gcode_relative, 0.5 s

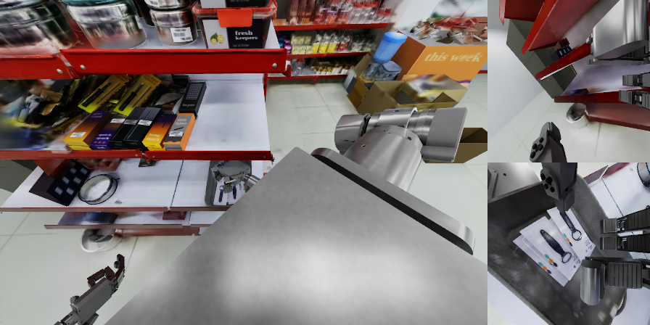R 384 -231 105, 7 33 -94, -91 41 8, 58, tips -59 -58 142, -73 -123 140, -50 -143 139, -6 -90 64. L 494 432 -31, 85 45 -28, 41 -89 -21, 129, tips -62 47 147, -94 191 126, -74 219 119, -11 105 32. Base. Head -45 55. Camera 43 -43 797, 42 -40 -81, -70 -71 -2

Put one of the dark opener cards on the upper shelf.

T1 G91 G1 X-17.1 Y-15.7 Z-9.2 A-4.3 B-1.5 C8.9 S110.2
T1 M100 (thumb) -0.5 21.8 8.3
T1 M100 (index) -19.6 -32.1 7.4
T1 M100 (middle) -19.9 -34.4 5.4
